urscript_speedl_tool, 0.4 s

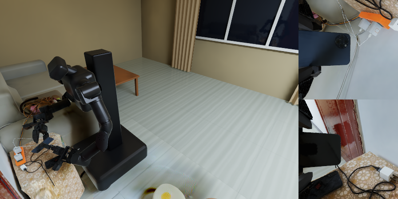R -807 905 834, 28 54 -79, 2 82 57, 82. L -786 898 841, -94 -17 29, -3 -82 -57, 71. Camera 1065, 0 52 86, 100 0 0

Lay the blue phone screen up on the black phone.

speedl(in_tool([-0.001, -0.001, 0.025, 0.00, 0.00, 0.00]), a=5) # right
rq_move(0) # right
speedl(in_tool([0.000, 0.000, 0.000, 0.00, 0.00, 0.00]), a=5) # left
rq_move(164) # left
